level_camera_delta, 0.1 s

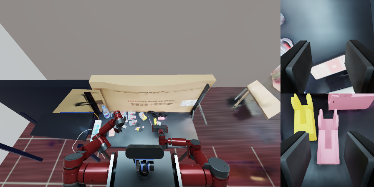R 181 1199 577, 4 71 71, 100 0 -6, 33. L -202 1094 495, 0 100 -1, -36 -1 -93, 35. Camera 1241, -1 76 65, 100 2 0

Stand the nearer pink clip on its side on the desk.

R500513500500500500499 L500500500500500500499
